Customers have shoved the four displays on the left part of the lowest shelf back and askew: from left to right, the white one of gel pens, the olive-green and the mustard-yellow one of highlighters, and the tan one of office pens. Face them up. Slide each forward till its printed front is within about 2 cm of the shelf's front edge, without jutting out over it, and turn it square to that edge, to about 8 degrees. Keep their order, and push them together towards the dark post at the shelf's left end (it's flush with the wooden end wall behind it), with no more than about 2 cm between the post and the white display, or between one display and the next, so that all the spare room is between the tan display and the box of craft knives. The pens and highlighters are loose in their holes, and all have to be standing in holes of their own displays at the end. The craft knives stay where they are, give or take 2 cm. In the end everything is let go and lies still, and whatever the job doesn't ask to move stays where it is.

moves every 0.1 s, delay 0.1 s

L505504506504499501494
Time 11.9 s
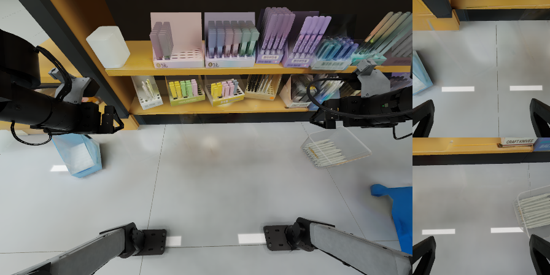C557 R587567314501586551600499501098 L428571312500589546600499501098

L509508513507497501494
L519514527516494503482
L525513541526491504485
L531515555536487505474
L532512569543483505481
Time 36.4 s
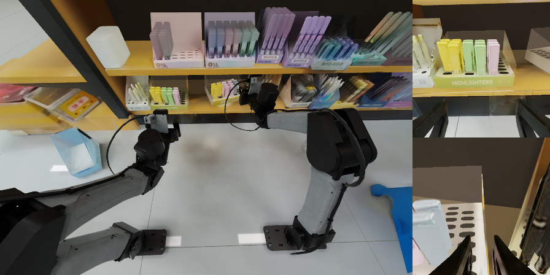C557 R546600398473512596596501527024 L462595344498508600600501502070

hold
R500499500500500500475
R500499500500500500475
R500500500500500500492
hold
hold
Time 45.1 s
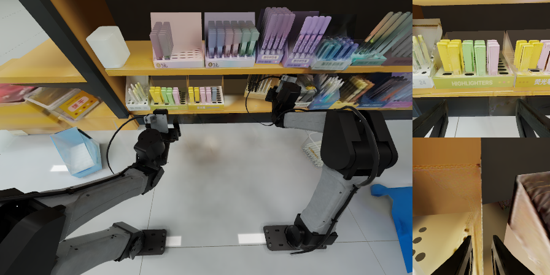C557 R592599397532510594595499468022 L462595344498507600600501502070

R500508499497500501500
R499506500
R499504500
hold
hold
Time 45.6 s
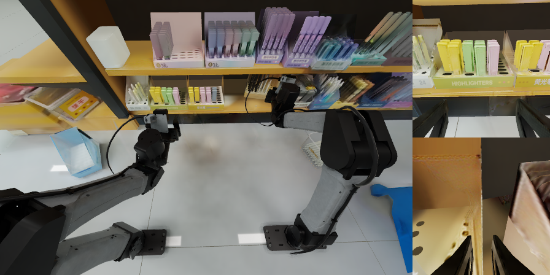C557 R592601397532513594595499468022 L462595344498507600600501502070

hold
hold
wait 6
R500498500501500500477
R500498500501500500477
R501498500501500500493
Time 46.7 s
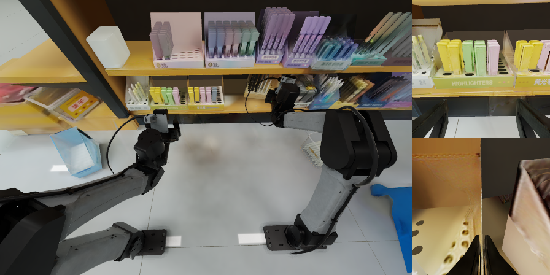C557 R592601397532513594595499468005 L462595344498507600600501502070

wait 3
R494498497500499499498
R488498495500497499498
R476498489500495499498
R465498483500492499498
R452497477499489499498
R446497475499487499498
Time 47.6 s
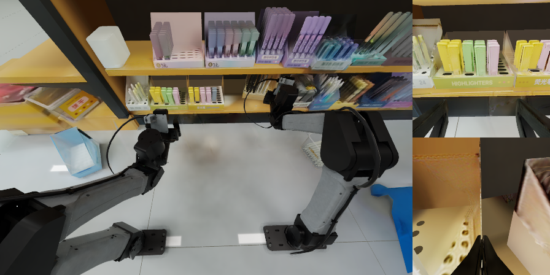C557 R588601394529512595596500470002 L462595344498507600600501502070

R447497476499487499498
R450497476499487499498
R457497479499488499498
R463497480500490499498
R472496484500492499498
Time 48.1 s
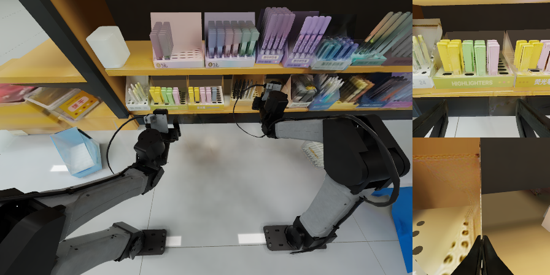C557 R569601386515513598599500485002 L462595344498507600600501502070

R478496487500494499498
R486497490499495499498
R490496491500496499498
R493496492499497499498
R493496492
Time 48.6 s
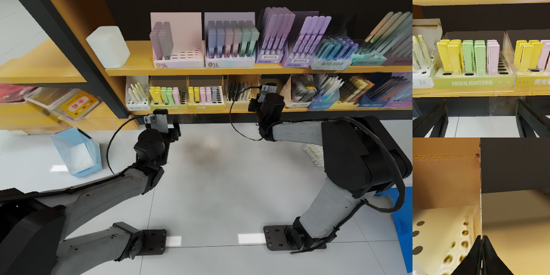C557 R565601385512512599599500488002 L462595344498507600600501502070

R493497493
R493497493
R494497494
R496497496
R499498498
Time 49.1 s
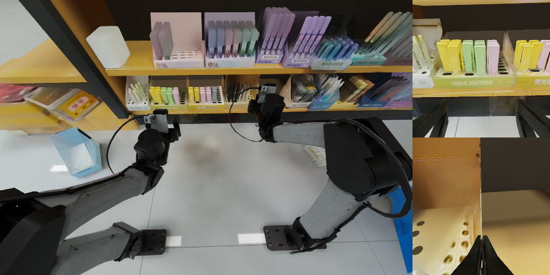C557 R563601383510513599600499490002 L462595344498507600600501502070

hold
hold
hold
R501499500501500501514
R501499500501500501514
R501499500501500501511
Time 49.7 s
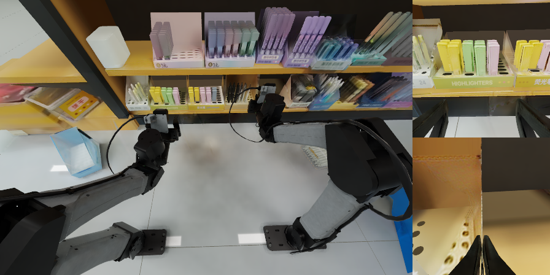C557 R563601383509514599600499491010 L462595344498507600600501502070

R502499501
R503499501
R503499501
R502496494
R500494487
R499492471
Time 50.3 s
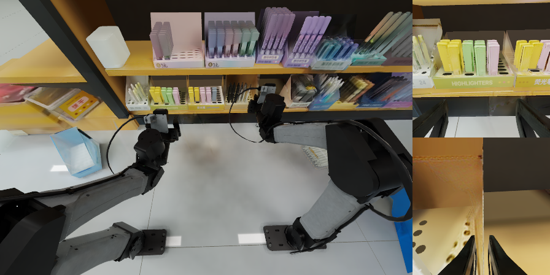C557 R563601381508514599600499492015 L462595344498507600600501502070

R497491460
R495492451502500500512
R496492448503499500512
R500493450504498500529
R502493452505497500523
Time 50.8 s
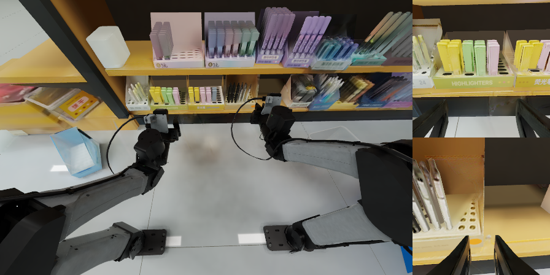C557 R561599360505513599600499495038 L462595344498507600600501502070

R501494460506496500526
R498495466505495500515
R496496478504495500513
R496497485503496499506
R496498493502497499500
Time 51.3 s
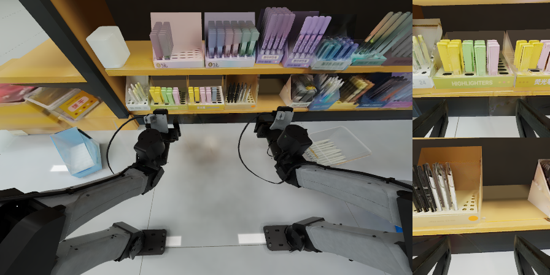C557 R563596347502508600600501498068 L462595344498507600600501502070

R496501497
R496501500
R497502501
R497503501
R497503501
R498503501
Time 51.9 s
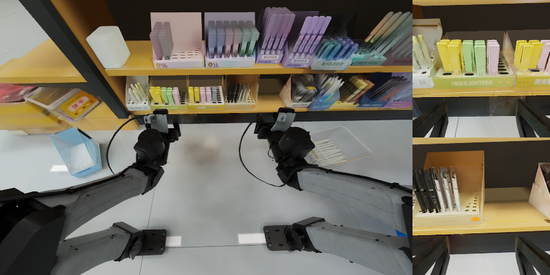C557 R562596346500506600600501500069 L462595344498507600600501502070

R499503501
R499504501
R500504501
R500503501
R500503501
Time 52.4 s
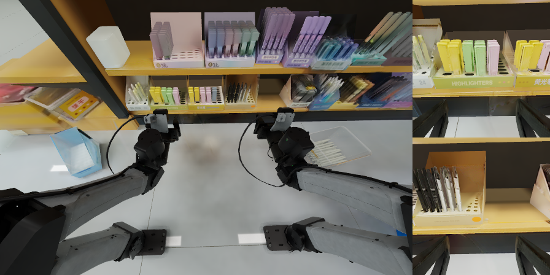C557 R562596346499506600600500501069 L462595344498507600600501502070

hold
hold
hold
hold
hold
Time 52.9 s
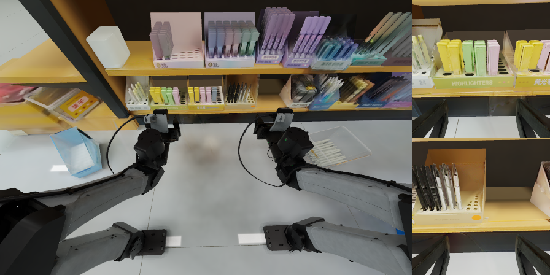C557 R562597346499507600600500501069 L462595344498507600600501502070

hold
hold
hold
hold
hold
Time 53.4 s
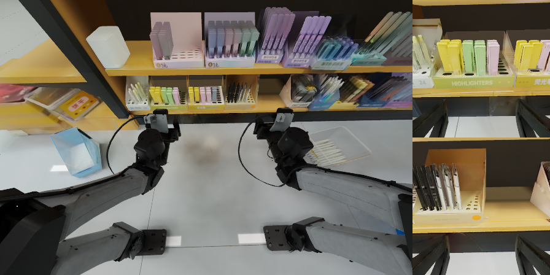C557 R562597346499507600600500501069 L462595344498507600600501502070

hold
hold
hold
hold
hold
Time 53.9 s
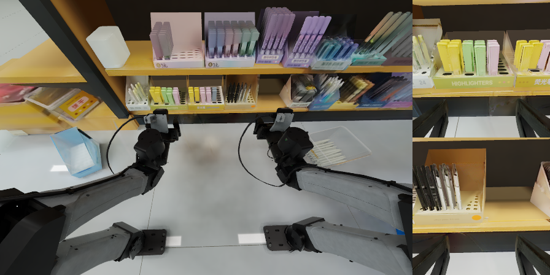C557 R562597346499507600600500501069 L462595344498507600600501502070

done
